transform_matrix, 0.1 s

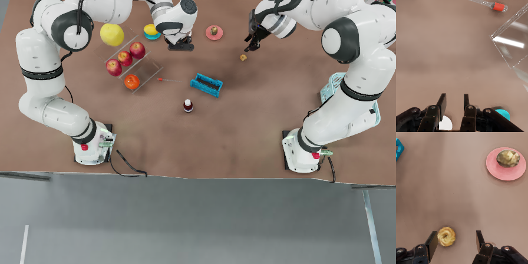R 514 -249 78, -1 44 -90, 100 -3 -3, 59. L 486 129 94, 17 25 -95, -15 96 23, 29. Camera -280 -21 1177, 26 1 -96, 4 -100 0
right matrix: 0.043 0.999 -0.011 0.514 0.900 -0.034 0.436 -0.249 0.435 -0.029 -0.900 0.078; gripper: 0.059
left matrix: -0.975 -0.147 0.167 0.486 -0.102 0.962 0.254 0.129 -0.198 0.230 -0.953 0.094; gripper: 0.029

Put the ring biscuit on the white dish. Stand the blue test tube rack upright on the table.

right matrix: -0.024 1.000 -0.011 0.491 0.882 0.026 0.470 -0.274 0.470 0.002 -0.882 0.079; gripper: 0.060
left matrix: -0.999 -0.036 0.037 0.464 -0.027 0.975 0.220 0.105 -0.044 0.219 -0.975 0.097; gripper: 0.030
